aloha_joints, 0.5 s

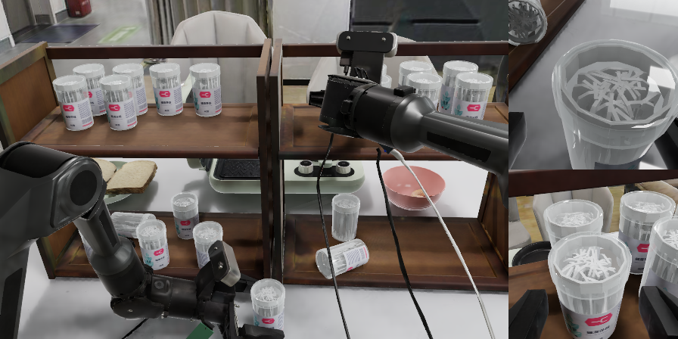R joints 37 95 -86 -70 55 83, 446 -151 322, 90 -27 -34, -28 -96 0, 61. L joints -24 119 -39 60 -60 -14, 290 7 27, 23 -88 -41, -97 -25 0, 83. Camera -249 -31 604, 86 8 -50, 7 -100 -3
[-0.417, 2.073, -0.684, 1.044, -1.041, -0.240, 0.99, 0.641, 1.662, -1.497, -1.229, 0.965, 1.445, 0.72]

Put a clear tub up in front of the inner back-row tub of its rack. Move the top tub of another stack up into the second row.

[-0.798, 1.936, -0.480, 0.012, -0.922, -0.019, 1.00, 0.654, 1.216, -1.224, -0.688, 0.696, 0.719, 1.00]
